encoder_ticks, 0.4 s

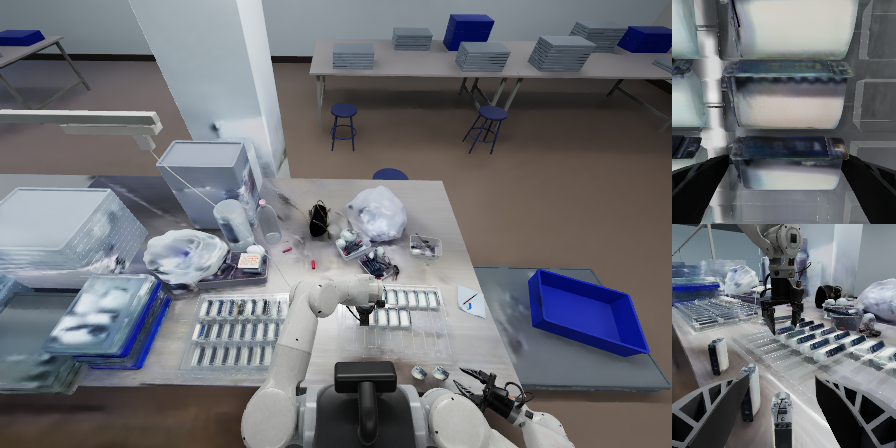R joints 17 37 -60 -80 74 -46 82, 147 -389 124, 60 78 -16, 79 -61 -3, 50. L joints 169 104 -123 -68 -89 35 -28, 409 -58 35, 0 0 -100, -100 3 0, 79. Camera -46 59 1202, 64 0 -76, 1 -100 0
2244,2471,1368,1139,2887,1523,2979,50,3975,3233,644,1278,1040,2451,1727,79

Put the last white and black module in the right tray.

2244,2471,1368,1139,2887,1523,2979,50,3929,3223,629,1246,1032,2460,1713,80
